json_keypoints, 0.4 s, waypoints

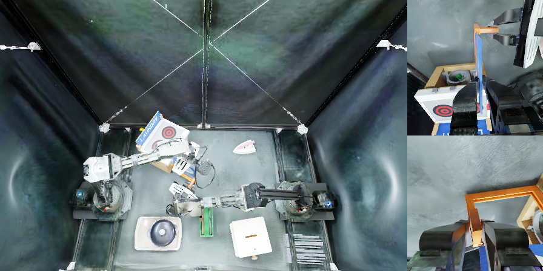R 62 63 92, 57 -19 -80, 52 84 18, 14. L 125 88 232, 3 6 -100, -86 51 1, 4. Camera -219 12 1231, 44 -1 -90, 1 -100 1
{"right": {"points": [-7.3, 85.7, 187.3, 52.9, 49.2, 88.6, 70.2, 77.3, 94.6]}, "left": {"points": [121.7, 80.8, 351.6, 115.2, 94.4, 232.0, 135.6, 82.2, 231.9]}}

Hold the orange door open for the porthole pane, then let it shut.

{"right": {"points": [-5.8, 83.8, 195.5, 55.6, 52.0, 96.6, 69.8, 74.1, 101.9]}, "left": {"points": [121.4, 83.6, 352.5, 115.7, 95.6, 232.8, 132.9, 85.3, 232.6]}}
